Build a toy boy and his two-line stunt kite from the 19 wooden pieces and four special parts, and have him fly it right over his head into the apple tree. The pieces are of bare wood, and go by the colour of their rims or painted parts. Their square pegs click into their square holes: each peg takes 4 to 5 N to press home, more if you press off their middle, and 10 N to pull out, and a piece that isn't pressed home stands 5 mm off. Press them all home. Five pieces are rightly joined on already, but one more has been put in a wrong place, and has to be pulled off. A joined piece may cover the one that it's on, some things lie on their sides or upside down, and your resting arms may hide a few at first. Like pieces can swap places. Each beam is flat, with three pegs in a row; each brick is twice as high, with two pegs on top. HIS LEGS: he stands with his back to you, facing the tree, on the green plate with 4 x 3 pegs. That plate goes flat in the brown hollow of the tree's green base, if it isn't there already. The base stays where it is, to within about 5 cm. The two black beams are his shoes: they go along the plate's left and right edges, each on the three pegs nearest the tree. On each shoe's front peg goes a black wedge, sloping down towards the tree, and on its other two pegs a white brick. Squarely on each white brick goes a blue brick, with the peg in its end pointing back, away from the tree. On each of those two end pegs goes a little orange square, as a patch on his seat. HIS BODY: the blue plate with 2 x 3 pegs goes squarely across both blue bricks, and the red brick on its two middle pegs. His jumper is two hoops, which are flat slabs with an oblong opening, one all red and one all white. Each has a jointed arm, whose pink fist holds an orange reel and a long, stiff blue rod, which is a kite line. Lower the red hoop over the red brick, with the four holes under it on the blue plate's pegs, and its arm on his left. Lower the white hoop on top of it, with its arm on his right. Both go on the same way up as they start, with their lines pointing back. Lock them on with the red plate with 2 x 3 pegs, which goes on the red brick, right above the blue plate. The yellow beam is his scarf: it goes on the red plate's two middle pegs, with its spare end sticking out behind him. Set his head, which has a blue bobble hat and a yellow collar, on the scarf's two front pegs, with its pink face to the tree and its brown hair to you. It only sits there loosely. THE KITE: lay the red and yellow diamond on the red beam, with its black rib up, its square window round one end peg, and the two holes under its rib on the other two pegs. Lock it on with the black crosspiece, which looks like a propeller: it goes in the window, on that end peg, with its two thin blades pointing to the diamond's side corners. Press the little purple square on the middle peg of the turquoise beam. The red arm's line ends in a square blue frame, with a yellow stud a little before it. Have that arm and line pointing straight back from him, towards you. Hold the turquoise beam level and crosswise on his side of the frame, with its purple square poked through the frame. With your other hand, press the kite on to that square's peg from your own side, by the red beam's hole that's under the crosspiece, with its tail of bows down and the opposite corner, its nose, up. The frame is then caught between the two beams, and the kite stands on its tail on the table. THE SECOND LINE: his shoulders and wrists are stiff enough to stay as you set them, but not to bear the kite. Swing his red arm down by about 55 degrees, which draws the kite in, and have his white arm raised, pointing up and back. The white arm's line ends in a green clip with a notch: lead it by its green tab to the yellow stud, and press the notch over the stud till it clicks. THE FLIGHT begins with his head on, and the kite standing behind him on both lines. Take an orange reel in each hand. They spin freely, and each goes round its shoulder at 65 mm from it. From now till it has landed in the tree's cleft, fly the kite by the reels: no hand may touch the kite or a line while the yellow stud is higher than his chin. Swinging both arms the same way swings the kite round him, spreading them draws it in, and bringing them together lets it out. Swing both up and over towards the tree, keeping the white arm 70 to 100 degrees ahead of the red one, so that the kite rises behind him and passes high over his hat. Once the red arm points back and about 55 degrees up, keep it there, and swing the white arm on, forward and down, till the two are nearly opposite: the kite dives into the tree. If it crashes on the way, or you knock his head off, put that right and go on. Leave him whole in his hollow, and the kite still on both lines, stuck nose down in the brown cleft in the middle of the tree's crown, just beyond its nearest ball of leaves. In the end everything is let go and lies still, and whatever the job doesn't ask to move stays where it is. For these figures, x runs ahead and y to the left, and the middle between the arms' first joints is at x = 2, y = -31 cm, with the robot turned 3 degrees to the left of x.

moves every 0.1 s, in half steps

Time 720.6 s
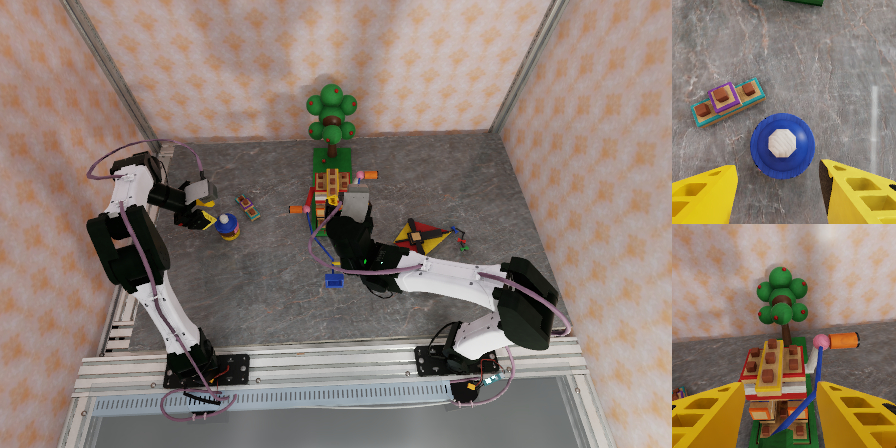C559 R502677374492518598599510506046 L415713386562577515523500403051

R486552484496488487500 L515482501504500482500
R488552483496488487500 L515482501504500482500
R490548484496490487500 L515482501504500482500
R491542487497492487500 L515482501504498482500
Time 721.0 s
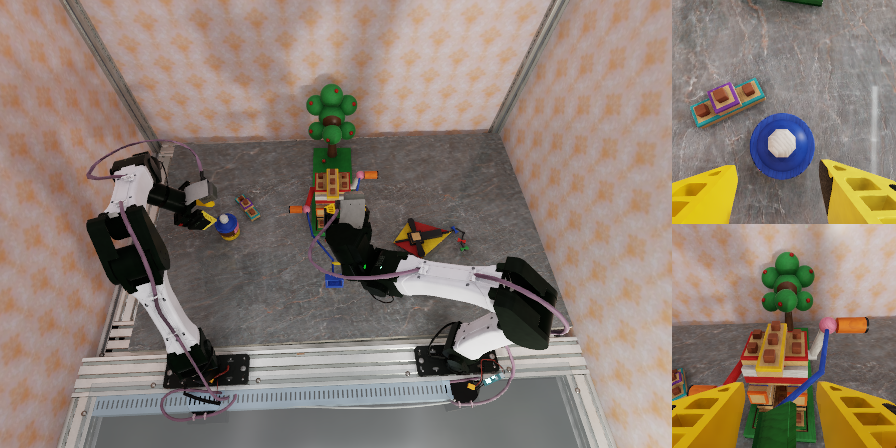C559 R501683372489521597599505510046 L415713386562577515523500403051

R493538487496492489500 L515482501504498482500
R495536488498494490500 L515482501504498482500
R495536488498494490500 L515482501504498482500
R495536488498494490500 L515482501504498482500
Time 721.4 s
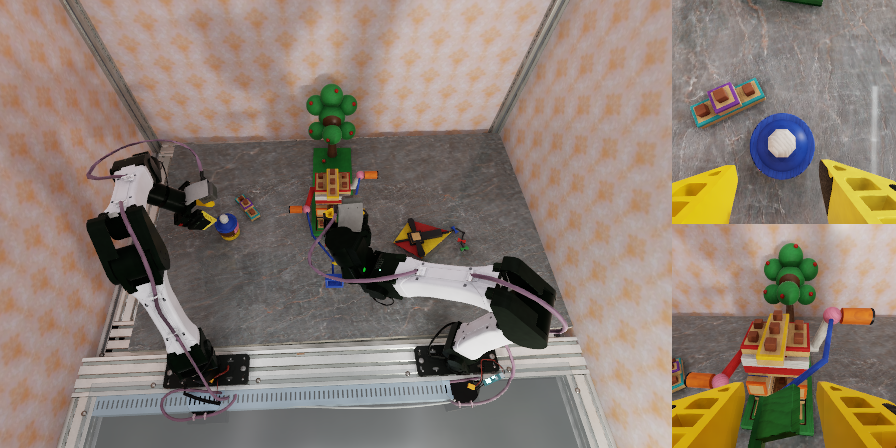C559 R500686371487523596599502512046 L415713386562577515523500403051

R495534488497494492500 L515482501504498482500
R496528491499494493500 L513484500504498484500
R497522492498496495500 L512486499503500486500
R497518492 L509488500503500490500
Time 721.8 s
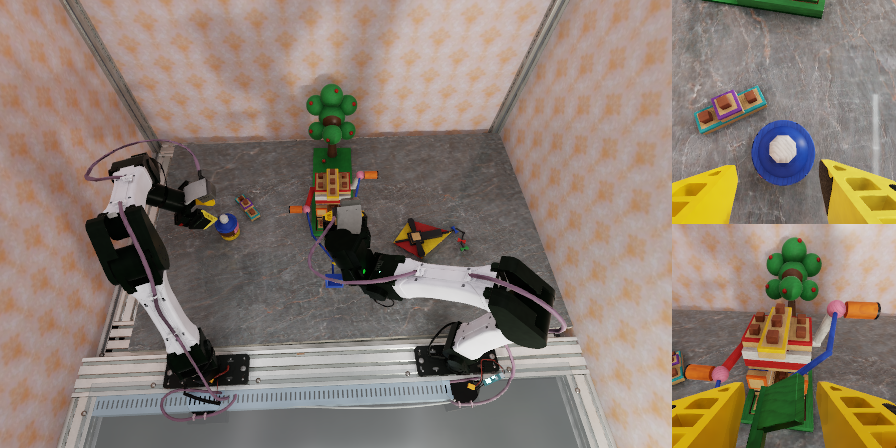C559 R500687371486524596599501514046 L416712387566574517524501403051

R499518493 L510490498502500492500
R499518493 L508492497499500493500
R499518493 L508492497499500493500
R499518493 L507492499
R499518493 L508492497
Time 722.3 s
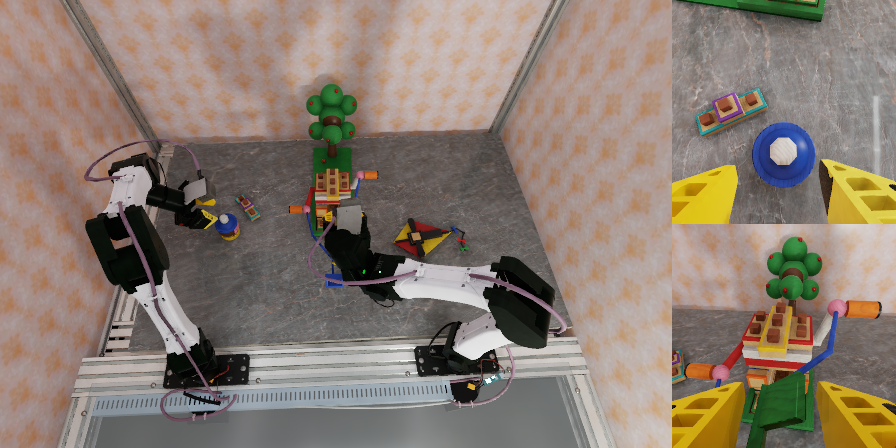C559 R500688370486525596599500514046 L416712387566573517524501403051

R500516496 L505492498
R499510497 L505492498
L505492498
L508492497
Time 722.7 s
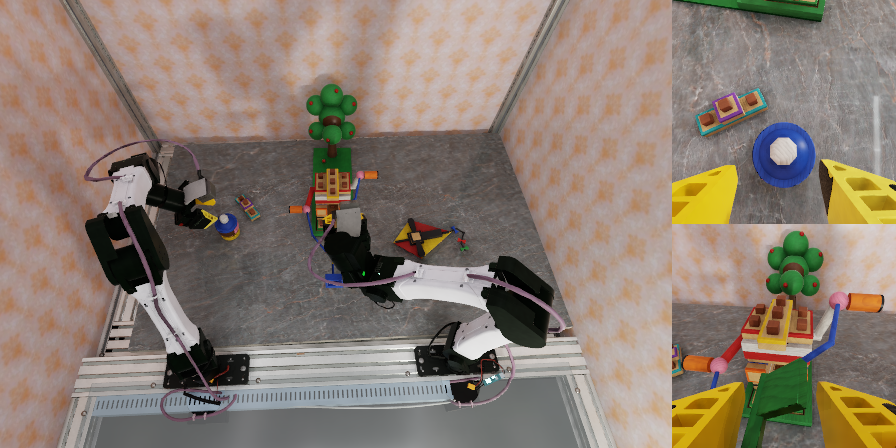C559 R500690370486525596599499515046 L416712387566573517524501403051

L506492496
L505494498
L506494496
L506494496
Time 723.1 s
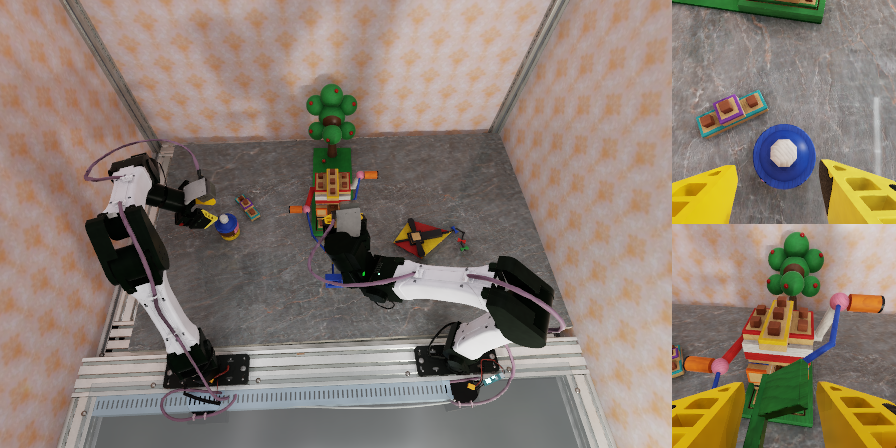C559 R500690370486525596599499515046 L416711387567572517524501403051

L506494496
L504496497
L504494497
L504496497
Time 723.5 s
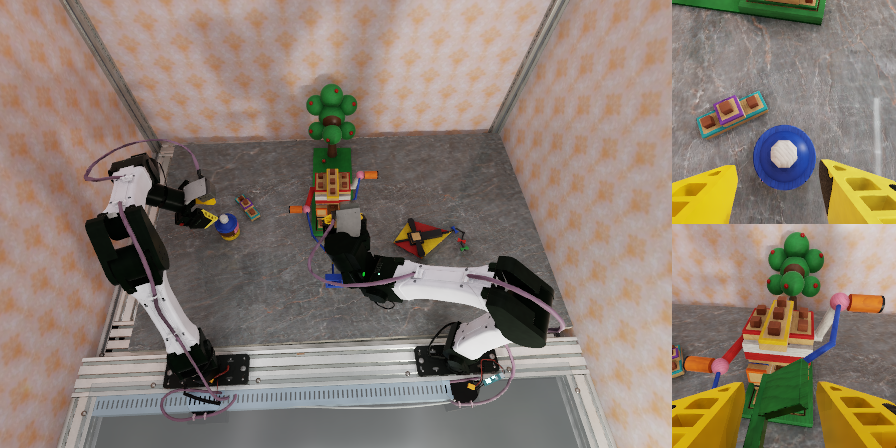C559 R500690370486525596599499515046 L416711387567572517524501403051

L504496497
L504496497
L504496497
L504496497
L504496497
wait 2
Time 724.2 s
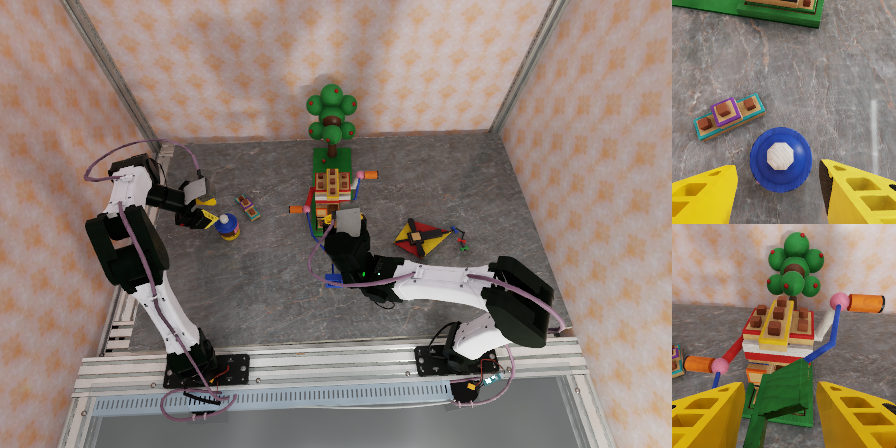C559 R500690370486525596599499515046 L417711386568571517524500403051

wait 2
L503510504
L507522504
L511532505502500501500
L514540507
L513542509
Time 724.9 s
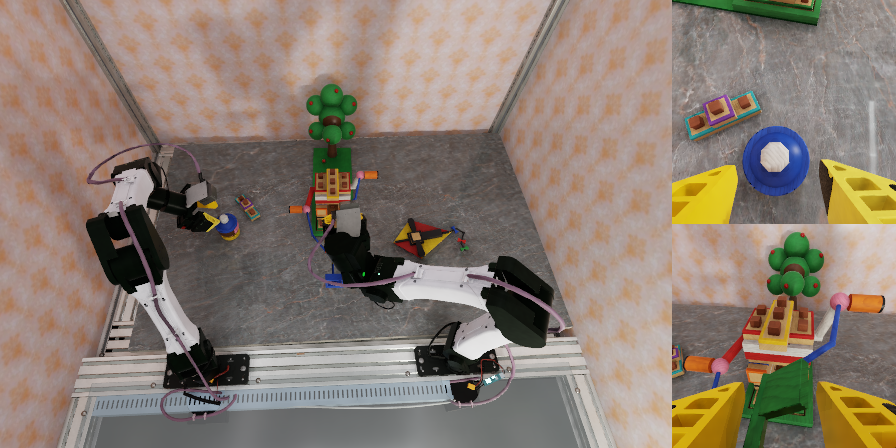C559 R500690370486525596599499515046 L417714385569571516524499403051

L513538513505498503500
L513534513505498503500
L513526513
L512522513
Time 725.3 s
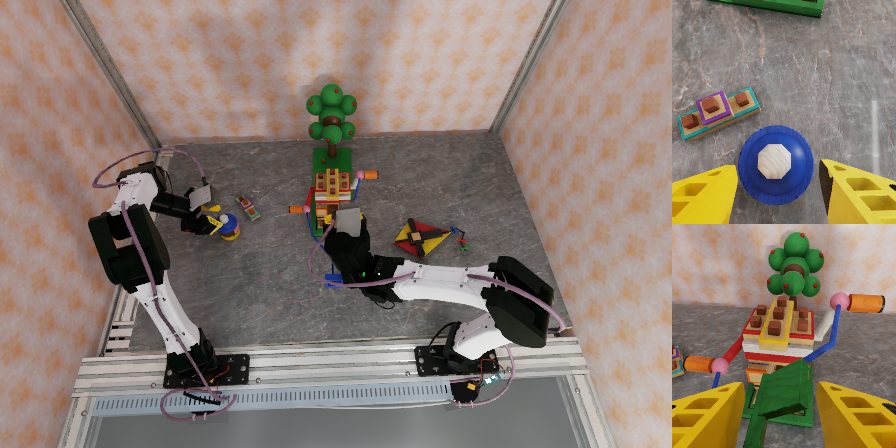C559 R500690370486525596599499515046 L418718386568571517524500403051

L512522513
L513526511
L515528510
L513524509
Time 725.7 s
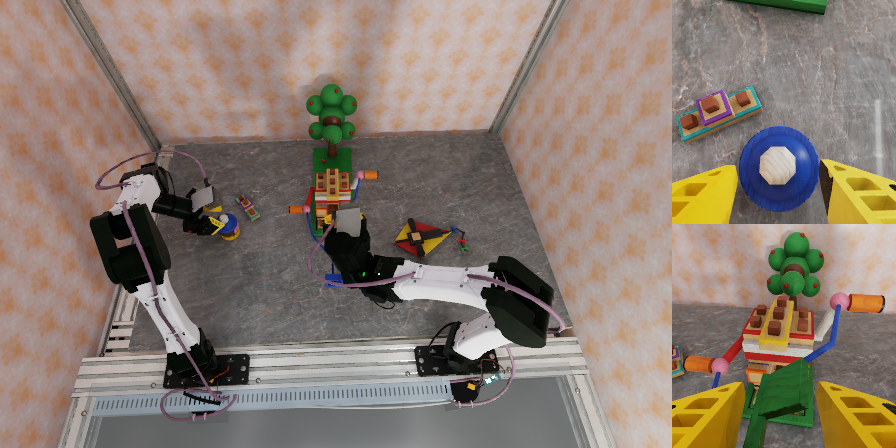C559 R500690370486525596599499515046 L419720386568571518525500403051

L512520508
L510514507
L508512506
L509512504
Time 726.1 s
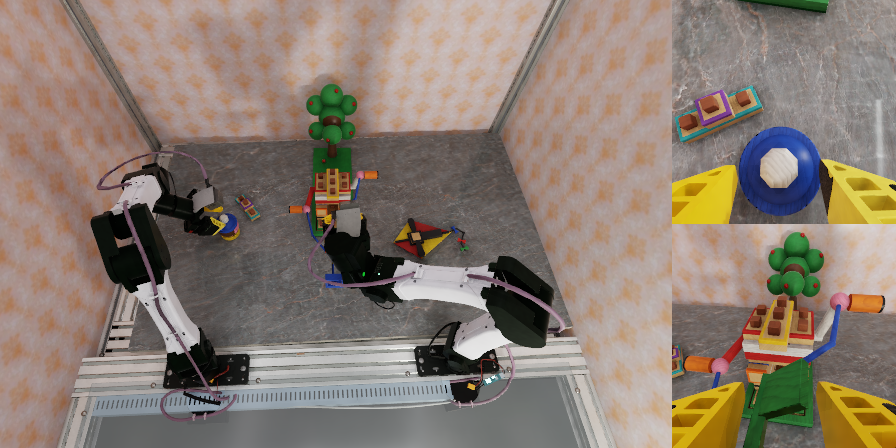C559 R500690370486525596599499515046 L419720387568571518525501403051

L509512504
L509512504
L509512504
L509512504
L509510504
L504504504
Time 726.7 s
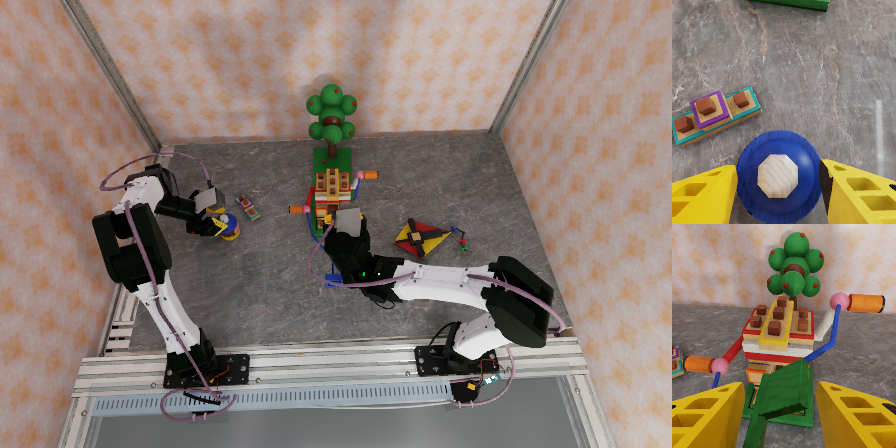C559 R500690370486525596599499515046 L420722387568571518525501403051

L503502504
hold
hold
hold
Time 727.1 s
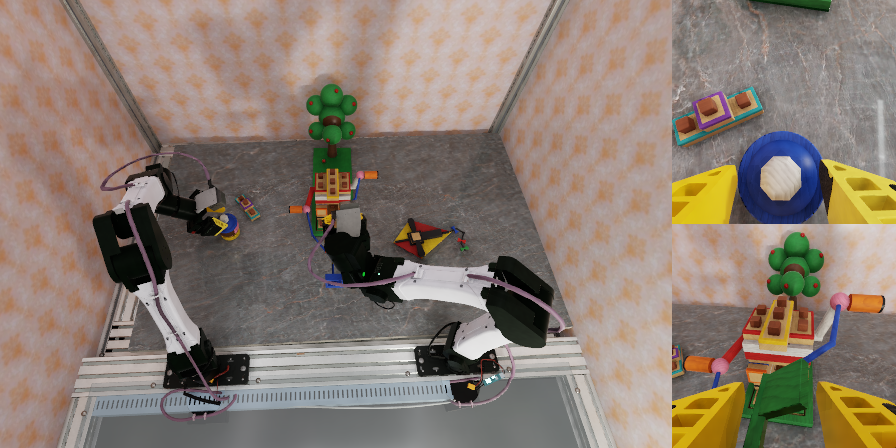C559 R500690370486525596599499515046 L420722387568571518525501403051

L500500500502500501460
L500500500502500501460
L500498500502500501468
L500498500501500503479
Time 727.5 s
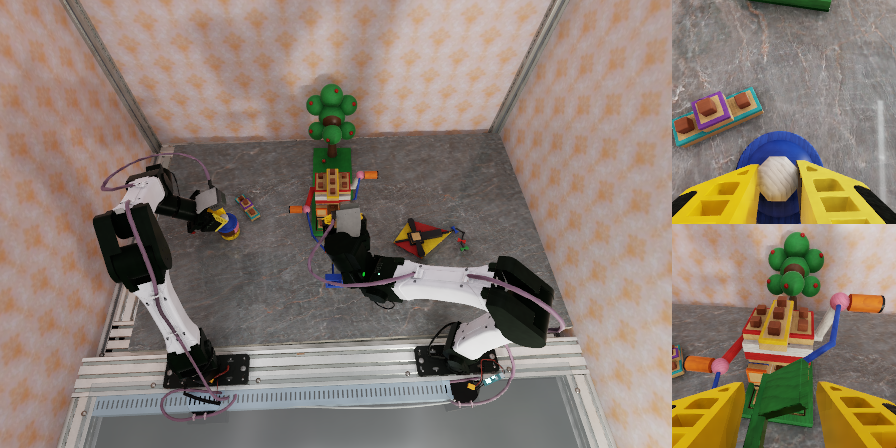C559 R500690370486525596599499515046 L420722387568571518525501403022

L500498500501500503479
L500498500501500503479
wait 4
L501460507504500504490
L504420513508500506490
L519388521508498511490
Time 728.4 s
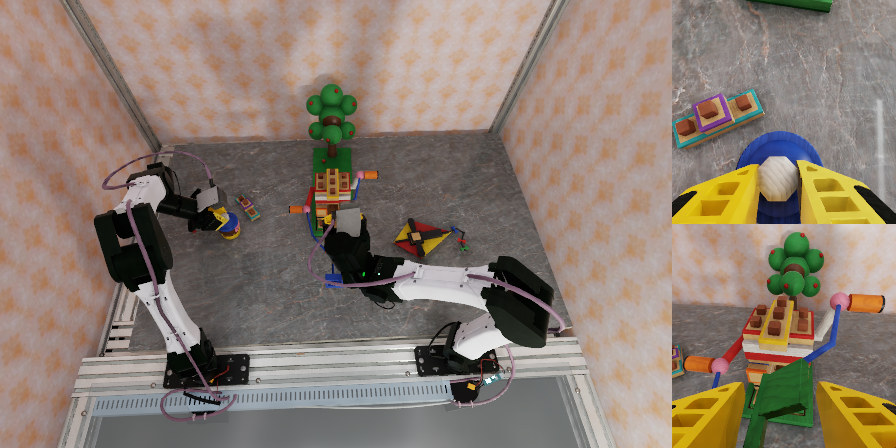C559 R500690370486525596599499515046 L421720389567572518525501403022

L532358525507494513490
L544344515504490513490
L551344505500486513490
L556364503496482513490
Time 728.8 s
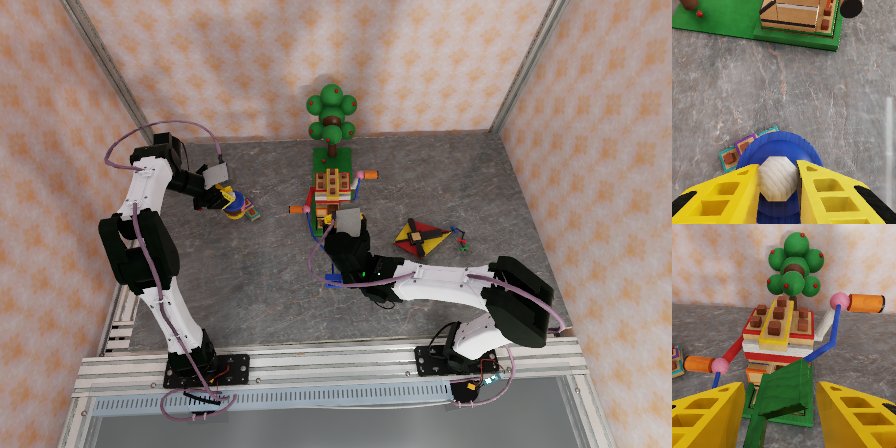C559 R500690370486525596599499515046 L428704394562575522525507403022

L560382505491478513490
L562406511491474513490
L559418516492472512490
L546436516493474510490
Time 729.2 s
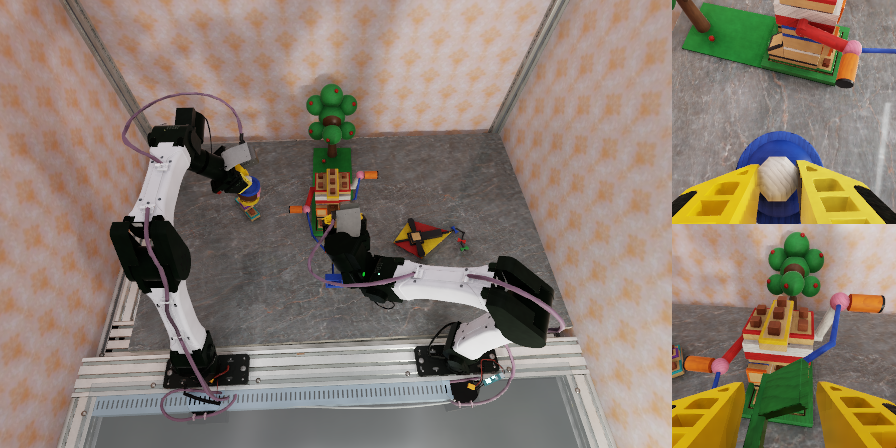C559 R500690370486525596599499515046 L443689397555580524532506405022

L550432520498470508490
L559434525499468506490
L573430523501464503490
L581424522504464500490
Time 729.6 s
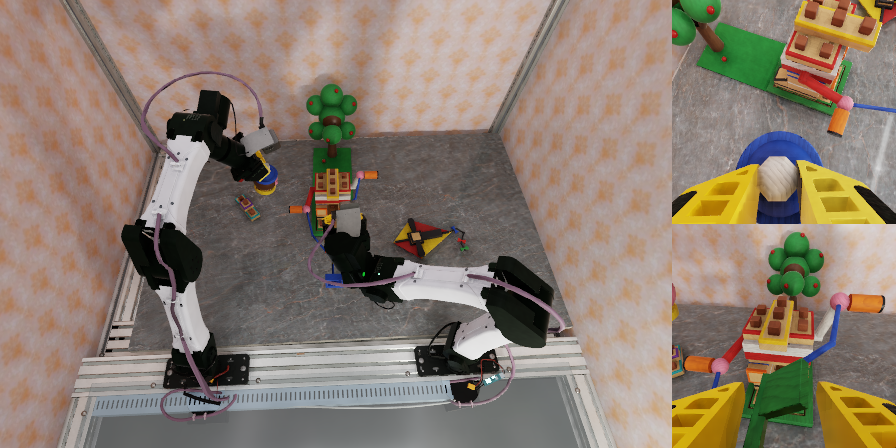C559 R500690370486525596599499515046 L457679398551581529542506409022

L579422517506462496490
L574418517508460493490
L569430519507460490490
L564442520507462490490
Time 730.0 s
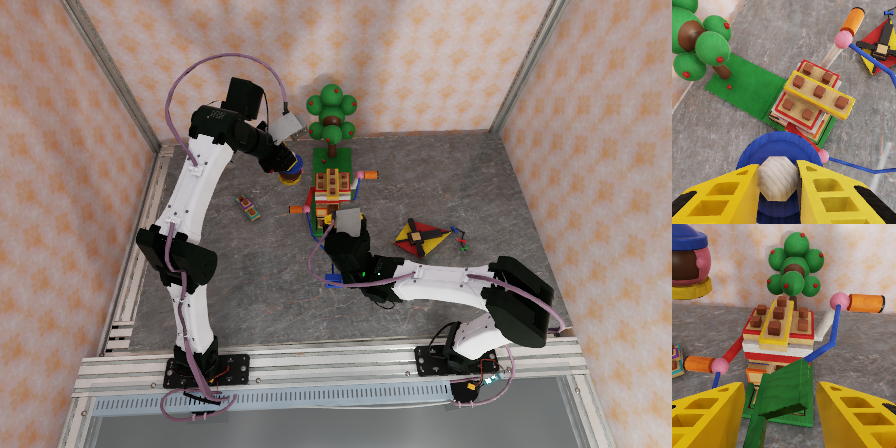C559 R500690370486525596599499515046 L473668397550578537553506416022

L547458523506466492490
L547474535507468490490
L552482544508470488490
L556482550511472487490
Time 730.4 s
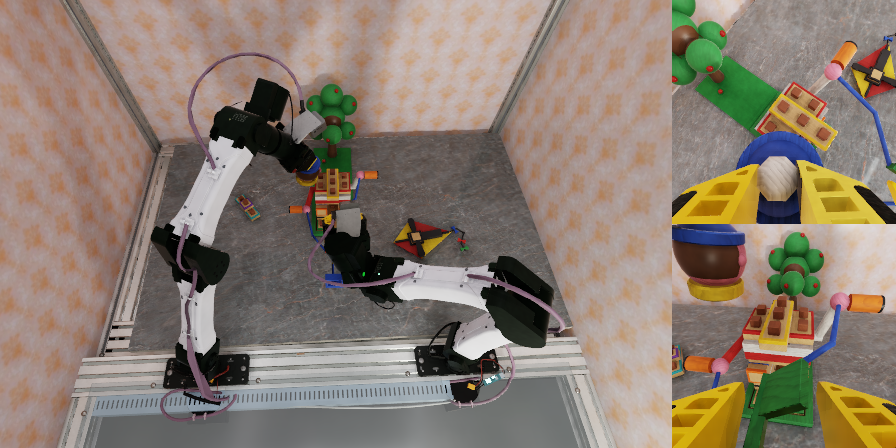C559 R500690370486525596599499515046 L483669397548579539562501422022

L556478554516476486490
L547472553521478486490
L536468549522480487490
L531468549521482488490
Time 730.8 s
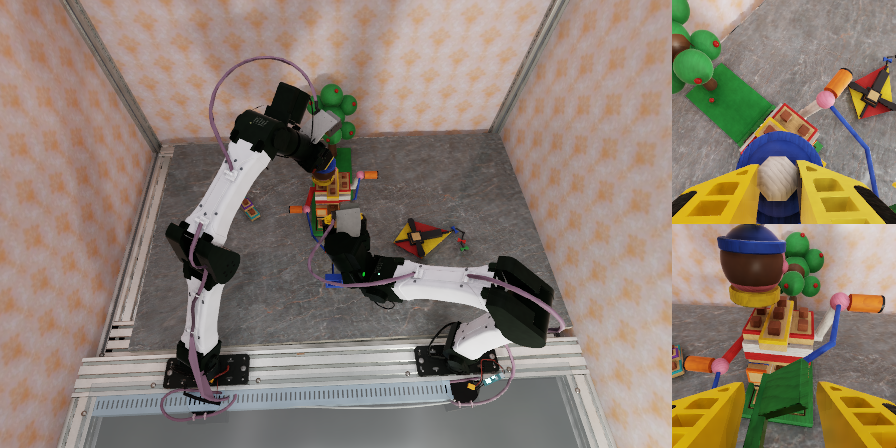C559 R500690370486525596599499515046 L492670399548577542567498426022

L525476548519484489490
L517480546518486491490
L511476546520488492490
L508478542519490494490
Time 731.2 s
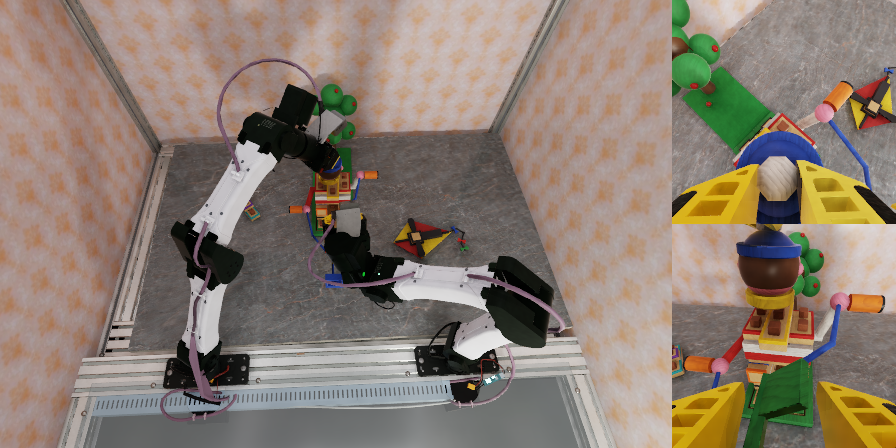C559 R500690370486525596599499515046 L494671400548576543570497428022

L507484539519490494490
L506488537518492496490
L505486534518492496490
L502472532521494495490
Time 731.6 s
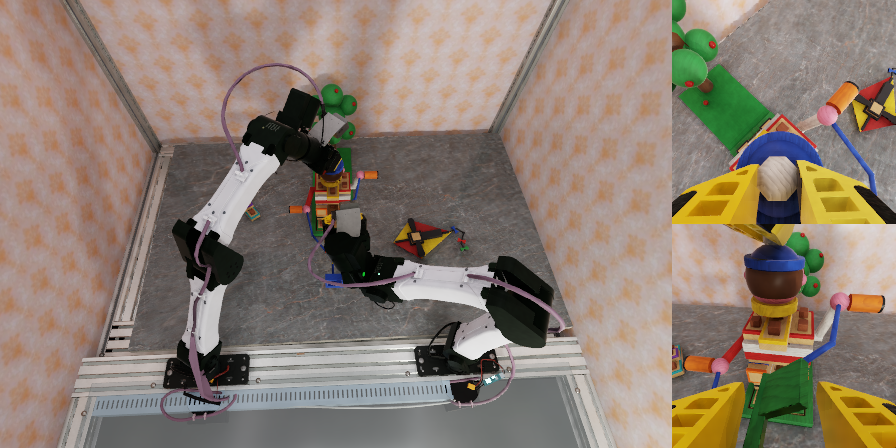C559 R500690370486525596599499515046 L496674401547577544571496430022

L502472532521494495490
L502472532519494494490
L502472532518494496490
L502472532518494496490
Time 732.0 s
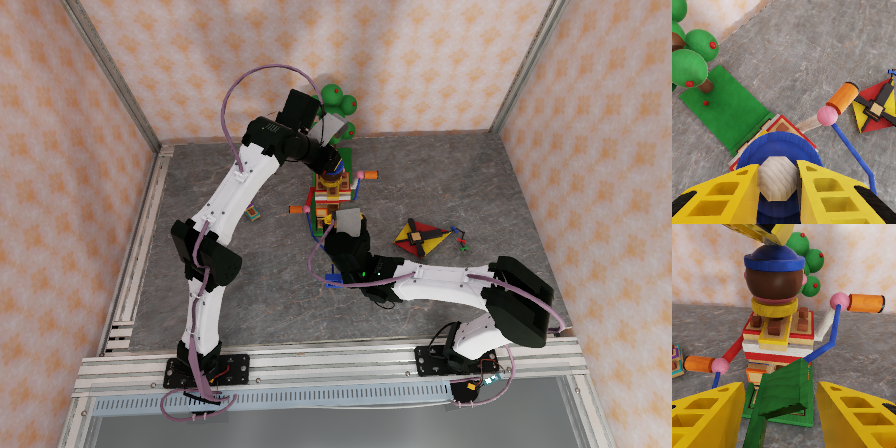C559 R500690370486525596599499515046 L496674401548576544571496430022

L502470532518494496490
L502470532518494496490
L502472532520494496490
L501470534520494496490
L499470533518494496490
L499470533518496496490
L499470533518496496490
L499470533520494496490
L500500500500500500490
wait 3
L499474529517496497490
L499448555532490494490
L498448553532490494490
L499450551530492493490
L499450551530492493490
L497452550529492492490
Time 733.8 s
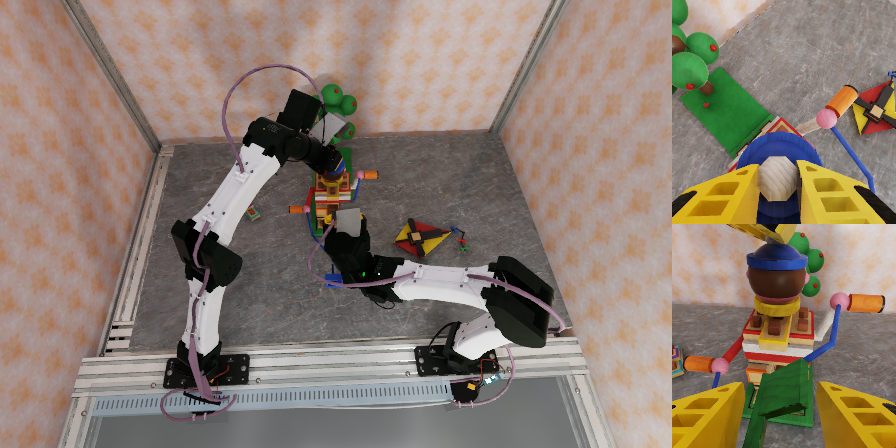C559 R500690370486525596599499515046 L496674401548576545571496430022

L498456544526492493490
L498462539523494494490
L498466535521494495490
L498470530518496496490
L498470530518496496490
L498470530518496496490
L496472531517494497490
L496470530517494497490
L496470530517494497490
L496470530518494496490
L496470530518494496490
L496470530518494496490
L496472530517494497490
L496472531517494497490
L498472530518496496490
L498472530518496496490
L498472530518496496490
L499472529517496497490
L499472529517496497490
L497472528515496496490
L499472529515496496490
L500472527515496496490
L500472527515496496490
L499472529515496496490
L497472528515496496490
L497472528515496496490
L500472527515496496490
L500472527515496496490
L500472527515496496490
L497472528515496496490
L497472528515496496490
L500474527515496496490
L501474525515498496490
L501472525515498496490
L501474525515496496490
L501474525515498496490
L501472525515496496490
L501474525515496496490
L501472525515496496490
L500474527515496496490
L500474527515496496490
L500472527515496496490
L500474527515496496490
L500474527515496496490
L500474527515496496490
L500474527515496496490
L499474524515498496490
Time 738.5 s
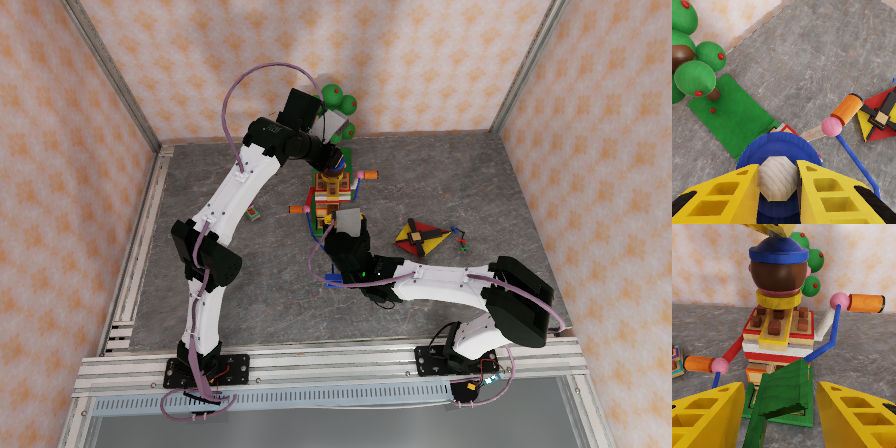C559 R500690370486525596599499515046 L496673402548574548572498431022

L501482512508500497490
L501488503
L501492498
L501492498
L501492498
L499498497
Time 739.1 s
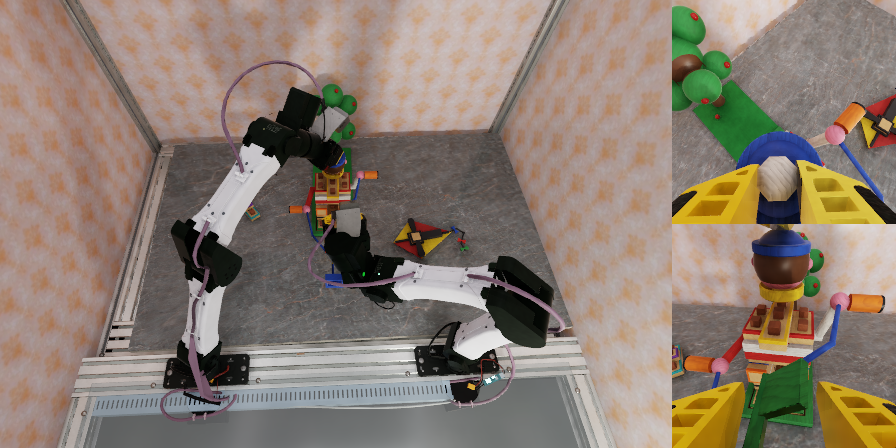C559 R500690370486525596599499515046 L497671404548572551573500431022

L499512497496500503490
L497518496494500504490
L496520494493500505490
L496520494494502504490
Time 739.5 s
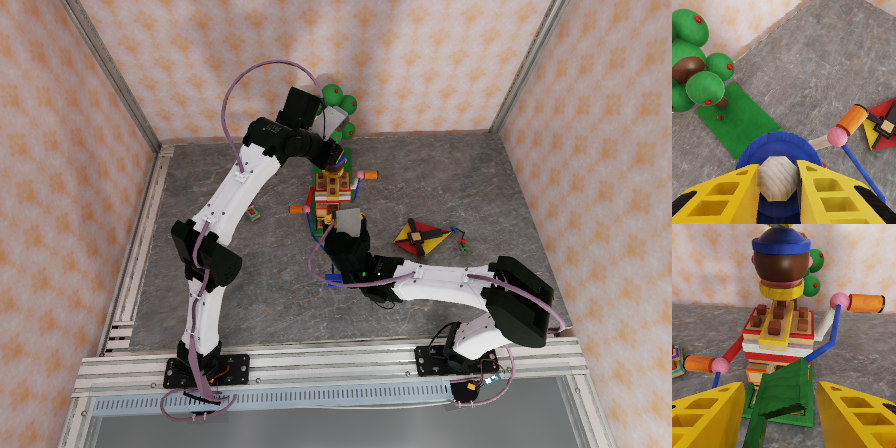C559 R500690370486525596599499515046 L497671405547571552573501432022

L499520493492502503490
L499520493492502503490
L499518493492502503490
L499518493492502503490
L499518493492502503490
L499518493492502503490
L499518493492502503490
L499516493494502504490
L497512492494502504490
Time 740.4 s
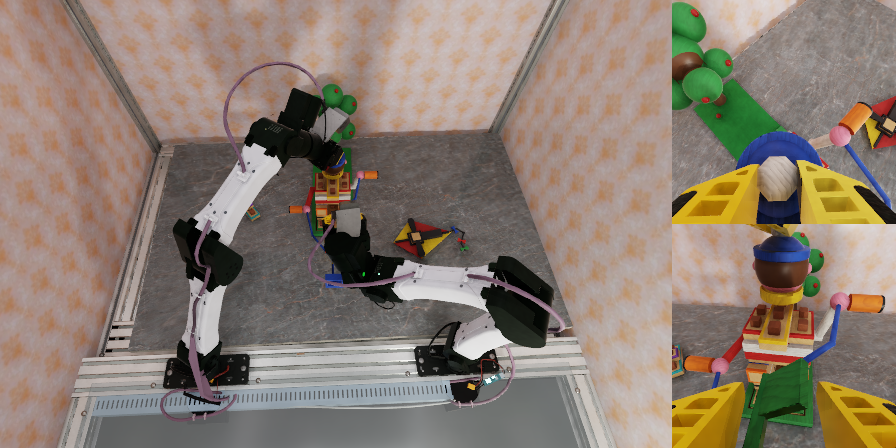C559 R500690370486525596599499515046 L497673405547572551573500432022

L497506492
L497502492
L497498492
L497496492
